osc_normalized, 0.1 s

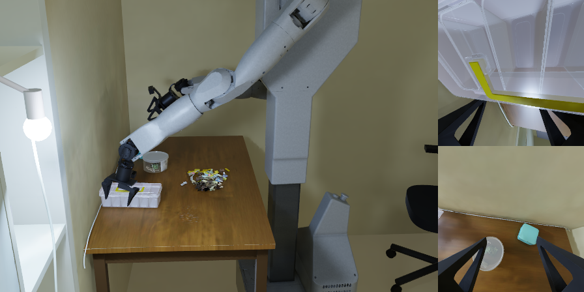R 603 -277 256, 78 -6 -62, 4 -99 14, 89. L 721 210 50, 27 7 -96, -92 30 -24, 89. Base. Camera 491 1911 885, -9 -93 -34, -99 10 0

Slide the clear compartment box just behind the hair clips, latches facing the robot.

[0.000, 0.000, 0.000, 0.000, 0.000, 0.000, -0.98, -0.003, -0.061, -0.002, 0.015, 0.014, -0.062, -0.98, 0.000, 0.000, 0.000]
